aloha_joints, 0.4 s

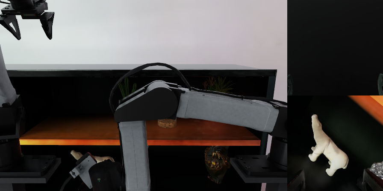R joints 89 171 76 84 66 -27, 165 148 119, 92 37 -7, 34 -73 59, 69. L joints 14 77 99 -85 7 12, 272 355 537, 46 -1 -89, -1 -100 0, 98. Camera -415 5 494, 98 0 -22, 0 -100 0
[0.236, 1.348, 1.721, -1.481, 0.114, 0.216, 1.00, 1.551, 2.976, 1.330, 1.471, 1.157, -0.476, 0.70]

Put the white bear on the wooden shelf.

[0.236, 1.348, 1.721, -1.481, 0.114, 0.216, 1.00, 1.474, 3.147, 1.592, 1.450, 1.017, -0.731, 0.70]
